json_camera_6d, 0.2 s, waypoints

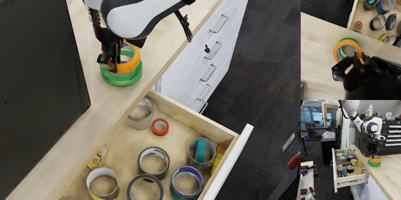R -94 -92 903, 0 58 81, -28 78 -56, 19. Camera 756, 0 -58 -82
{"arm": {"position": [-0.094, -0.092, 0.903], "rotation": [0.961, 0.224, -0.164, -0.278, 0.783, -0.557], "gripper": 0.019}}

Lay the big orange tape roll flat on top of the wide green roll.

{"arm": {"position": [-0.095, -0.087, 0.911], "rotation": [0.961, 0.226, -0.160, -0.277, 0.783, -0.557], "gripper": 0.000}}
